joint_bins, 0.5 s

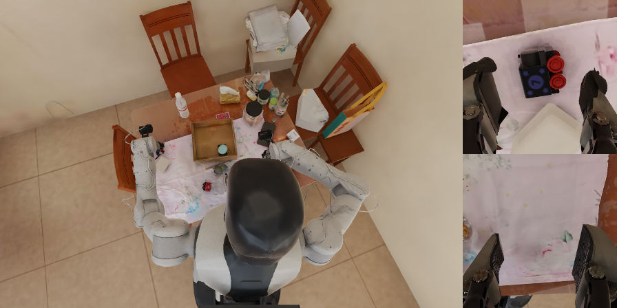R joints -19 -44 13 -107 -21 43 74, 427 -156 131, 27 8 -96, 29 -96 0, 65. L joints 62 -59 -91 -73 59 4 -76, 487 480 59, 34 8 -94, 25 -97 0, 68. Camera 35 58 1255, 33 -1 -94, 1 -100 1

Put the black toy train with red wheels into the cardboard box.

136 133 118 126 138 128 120 140 123 131 134 134 123 131 128 141
